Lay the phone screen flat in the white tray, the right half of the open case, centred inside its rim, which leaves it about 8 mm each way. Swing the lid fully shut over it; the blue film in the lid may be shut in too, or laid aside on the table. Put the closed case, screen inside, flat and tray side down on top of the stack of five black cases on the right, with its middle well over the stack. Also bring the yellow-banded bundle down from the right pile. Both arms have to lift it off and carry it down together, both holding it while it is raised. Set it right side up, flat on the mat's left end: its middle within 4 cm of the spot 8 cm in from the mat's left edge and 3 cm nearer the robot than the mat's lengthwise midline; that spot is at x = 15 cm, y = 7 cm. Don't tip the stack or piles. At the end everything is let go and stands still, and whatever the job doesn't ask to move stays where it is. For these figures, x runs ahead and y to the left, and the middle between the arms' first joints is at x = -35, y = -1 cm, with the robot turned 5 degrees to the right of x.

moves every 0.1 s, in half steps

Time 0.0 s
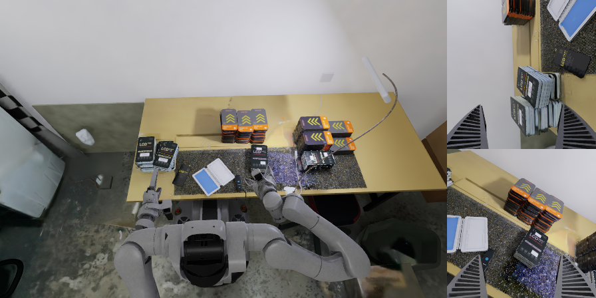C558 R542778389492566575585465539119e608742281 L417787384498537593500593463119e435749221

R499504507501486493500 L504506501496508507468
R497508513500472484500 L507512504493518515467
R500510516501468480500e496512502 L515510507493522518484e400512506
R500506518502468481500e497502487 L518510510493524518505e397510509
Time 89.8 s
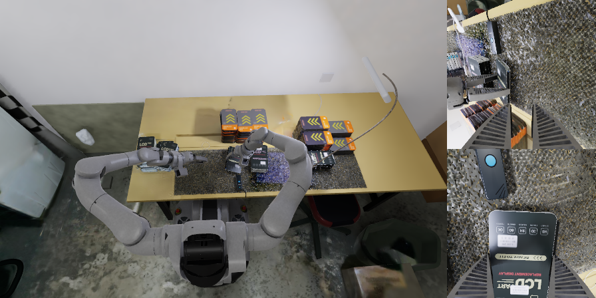C558 R519839440473595517405471509096e580716365 L474816426567567532429570505033e379697354

L517514496502498488500
L521514497503496487500
L519522495503494487500
L524520493501496486500
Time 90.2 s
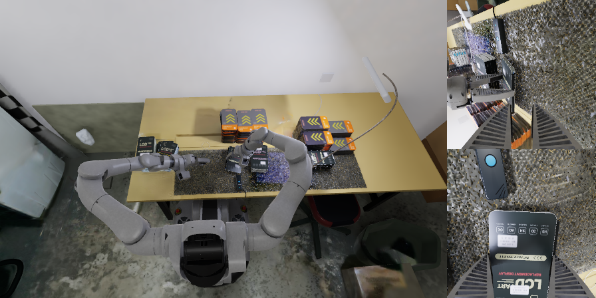C558 R519839440473595517405471509096e580716365 L478819425572559535435576505033e379703354

L524520493501496486500
L517516496500498490500
L518516494500498490500
L521516497502496488500
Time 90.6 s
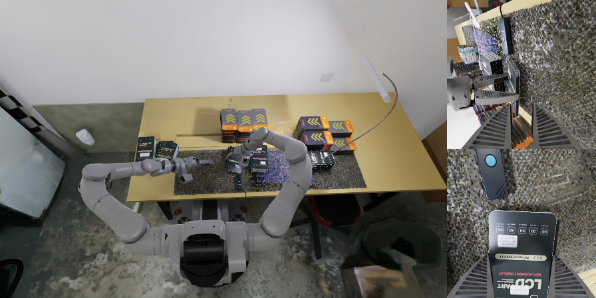C558 R519839440473595517405471509096e580716365 L482821425576553537442581504033e380709355

L524522493500496487500
L524520493501496486500
L525520495501494486500
L517518496500496490500
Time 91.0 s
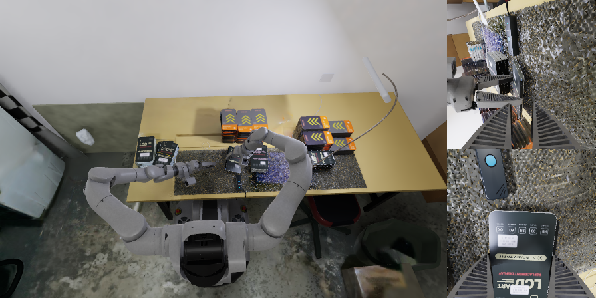C558 R519839440473595517405471509096e580716365 L486824424580546540449586504033e381715356

L517518496500496490500
L521516497502496488500
L525520492501496486500
L524520493500496484500
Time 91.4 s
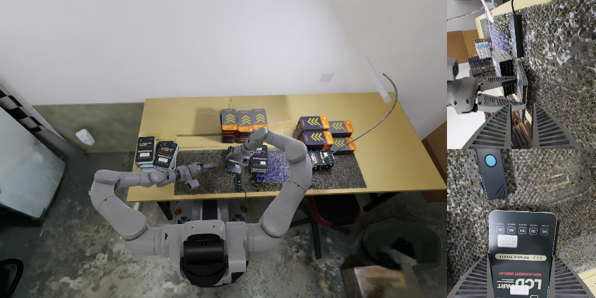C558 R519839440473595517405471509096e580716365 L491827423583537542458590504033e384723357

L524524493499494486500
L518518494499496492500
L519516495501498493500
L522514502502496491500
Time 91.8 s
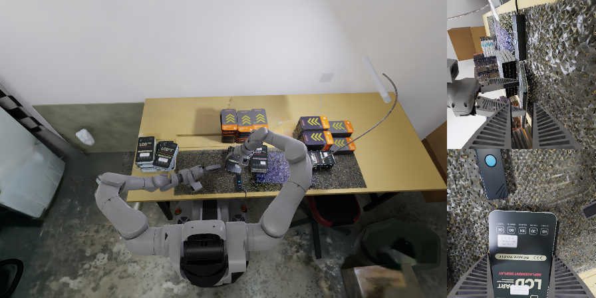C558 R519839440473595517405471509096e580716365 L495829423584531545464593503033e388730358

L524518502500496490500
L524520499500498490500
L523518501499498492500
L523516498501498493500
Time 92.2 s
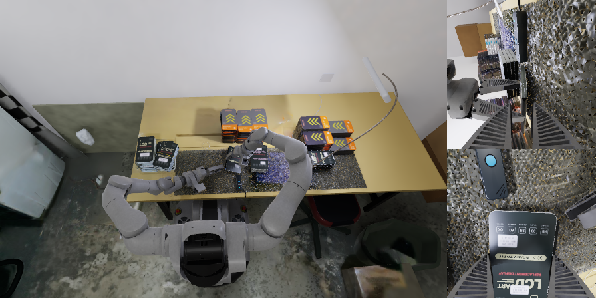C558 R519839440473595517405471509096e580716365 L500832424585525546470595503033e392736358

L514510499
L512510502
L512506507
L515506507
